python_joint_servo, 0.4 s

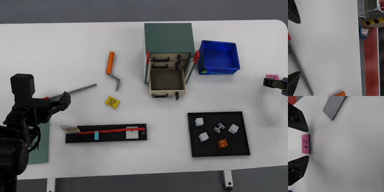R joints -62 -57 81 -56 94 -30 -1, 584 -506 10, 56 -1 -83, 2 100 0, 54. L joints -3 16 3 -116 16 64 -1, 531 282 46, 75 -6 -66, -7 -100 0, 96. Camera 174 11 858, 38 -4 -92, -2 -100 4
right.servo_j([-1.083, -0.996, 1.414, -0.986, 1.645, -0.524, -0.012])
right.gripper.move(0.054)
left.servo_j([-0.051, 0.273, 0.057, -2.016, 0.284, 1.125, -0.014])
left.gripper.move(0.096)

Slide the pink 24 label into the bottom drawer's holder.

right.servo_j([-1.084, -0.975, 1.418, -0.953, 1.650, -0.524, -0.020])
right.gripper.move(0.033)
